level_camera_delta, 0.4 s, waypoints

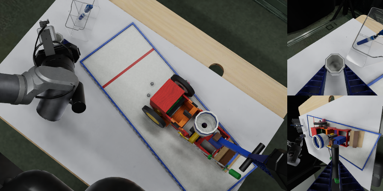R 267 999 91, -50 74 45, 55 67 -50, 15. L -256 1141 447, -18 62 76, 97 -2 24, 38. Camera 1197, 0 97 24, 100 0 0

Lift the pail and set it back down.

R500500500500500500485 L492515503502501502462
